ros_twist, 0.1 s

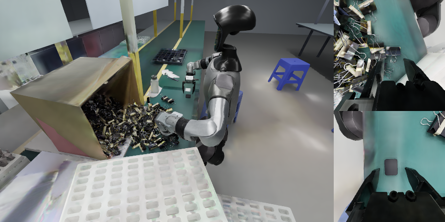R 144 -295 31, -3 42 -91, 100 5 -1, 58. L 170 174 52, -17 -35 -92, -91 40 1, 41. Camera 87 655 586, 17 -77 -61, -98 -22 0

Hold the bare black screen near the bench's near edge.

right_twist: {linear: {x: 0.001, y: 0.002, z: -0.021}, angular: {x: 0.00, y: 0.00, z: 0.00}}
right_gripper: {position: 0.057}
left_twist: {linear: {x: 0.001, y: -0.009, z: -0.027}, angular: {x: 0.00, y: 0.00, z: 0.00}}
left_gripper: {position: 0.040}
